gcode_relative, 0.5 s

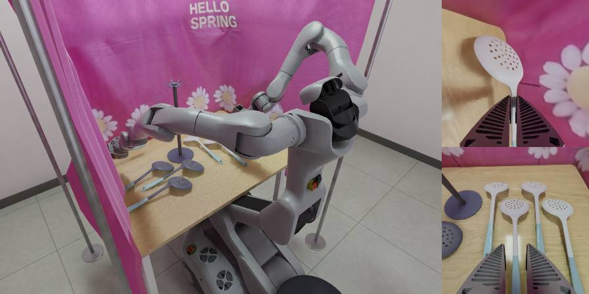R 504 -130 103, 53 1 -85, 2 -100 0, 43. L 835 399 80, 78 9 -62, 63 -14 77, 10. Camera -391 696 897, 63 -53 -57, -64 -77 0

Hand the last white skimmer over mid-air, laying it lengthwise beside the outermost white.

T1 G91 G1 X0.5 Y0.2 Z0.6 A0.0 B0.0 C0.0 S43.7
T2 G91 G1 X-0.5 Y-0.1 Z0.5 A0.0 B0.0 C0.0 S0.0
